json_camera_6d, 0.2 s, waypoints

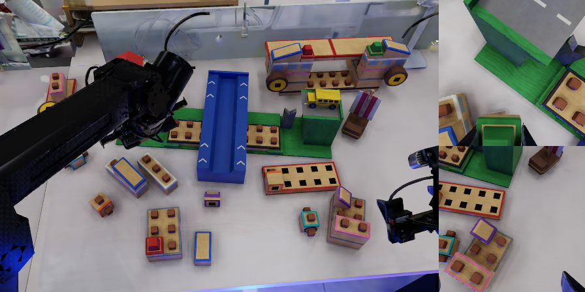R 301 81 593, -20 -16 97, 96 -22 16, 85. L -152 -31 741, -26 14 95, 84 -44 30, 31. Camera 710, 1 -56 -83
{"right": {"position": [0.301, 0.081, 0.593], "rotation": [-0.183, -0.963, -0.197, 0.964, -0.215, 0.159], "gripper": 0.085}, "left": {"position": [-0.152, -0.031, 0.741], "rotation": [-0.466, -0.885, 0.002, 0.844, -0.444, 0.300], "gripper": 0.031}}

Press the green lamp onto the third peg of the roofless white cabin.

{"right": {"position": [0.301, 0.081, 0.593], "rotation": [-0.182, -0.963, -0.196, 0.964, -0.215, 0.159], "gripper": 0.087}, "left": {"position": [-0.154, 0.001, 0.753], "rotation": [-0.598, -0.798, -0.074, 0.716, -0.573, 0.397], "gripper": 0.000}}
